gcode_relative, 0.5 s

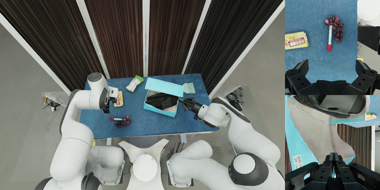R 407 -259 245, 62 74 -26, -77 64 0, 1. L 324 251 313, -1 1 -100, -100 -1 1, 85. Camera -87 -5 1213, 48 3 -88, 2 -100 -2

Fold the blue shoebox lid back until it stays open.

T1 G91 G1 X-33.1 Y10.3 Z4.4 A-13.1 B10.2 C6.9 S0.0
